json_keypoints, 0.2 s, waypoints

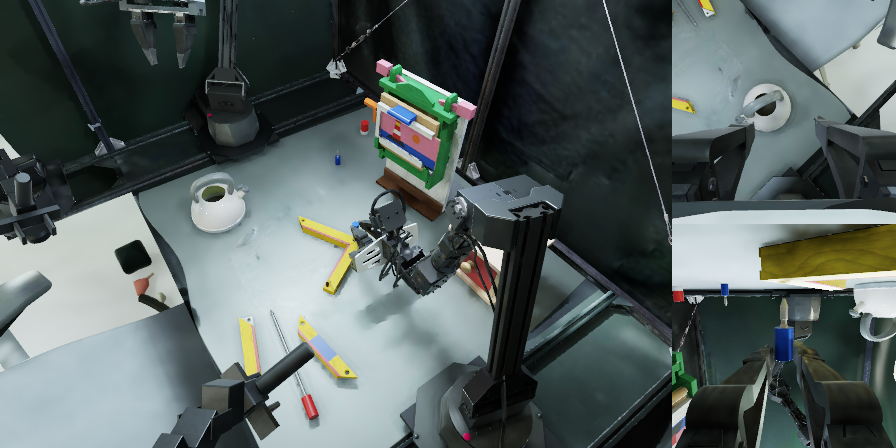R 59 -41 74, 0 97 -24, -100 0 1, 13. L -149 301 362, -33 -34 -88, -71 71 -1, 48. Camera -311 -529 794, 35 55 -76, 84 -55 -1
{"right": {"points": [59.1, -157.7, 102.9, 75.5, -41.3, 73.5, 42.0, -41.4, 73.7]}, "left": {"points": [-109.4, 342.2, 467.5, -173.3, 325.4, 361.7, -125.5, 277.5, 362.1]}}

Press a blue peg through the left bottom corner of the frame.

{"right": {"points": [58.1, -159.5, 95.6, 67.5, -43.6, 64.4, 47.5, -43.7, 64.6]}, "left": {"points": [-109.4, 342.4, 467.6, -173.0, 325.4, 361.7, -125.2, 277.7, 362.2]}}
